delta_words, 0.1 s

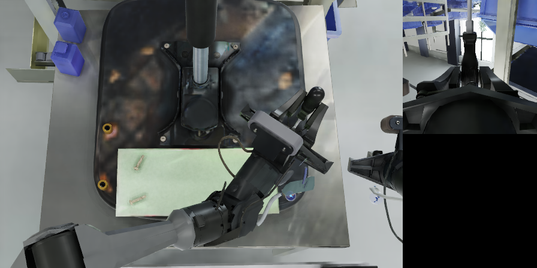R 322 792 203, 5 88 48, -99 0 11, 23. L 174 702 271, 60 0 80, -80 -2 60, 23. Camera 919, 0 95 30, 100 0 0

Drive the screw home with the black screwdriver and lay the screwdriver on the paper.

R right 0 tipaway 0 open 1 L down 26 tipnear 2 cw 2 tipleft 2 close 23
